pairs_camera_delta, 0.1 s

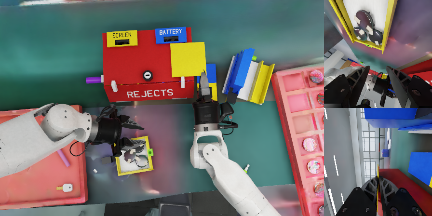R 120 -105 767, -6 -99 10, 5 10 99, 3. L -65 83 781, 78 15 60, -19 -87 46, 43. Camera 868, -5 -9 -99

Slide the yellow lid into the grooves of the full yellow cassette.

R: position x=+0 y=+0 z=+0 rotation rx=+0.0 ry=+0.0 rz=+0.0 grip=-3 | L: position x=-12 y=+10 z=+2 rotation rx=-5.6 ry=-6.2 rz=-4.7 grip=+1
